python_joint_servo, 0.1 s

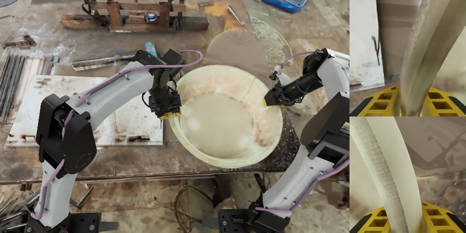R joints -25 123 108 -78 -20 -34, 388 -405 103, 9 34 -94, 16 -93 -32, 22. L joints -39 127 115 -69 16 -45, 337 -38 106, -6 -31 -95, 9 -95 31, 21. Camera 5 -1 701, 48 -7 -88, -3 -100 7
right.servo_j([-0.429, 2.148, 1.877, -1.367, -0.354, -0.587])
right.gripper.move(0.022)
left.servo_j([-0.673, 2.218, 2.003, -1.199, 0.283, -0.778])
left.gripper.move(0.021)

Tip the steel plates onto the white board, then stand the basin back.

right.servo_j([-0.423, 2.153, 1.879, -1.364, -0.360, -0.603])
right.gripper.move(0.061)
left.servo_j([-0.673, 2.206, 1.963, -1.164, 0.290, -0.793])
left.gripper.move(0.061)
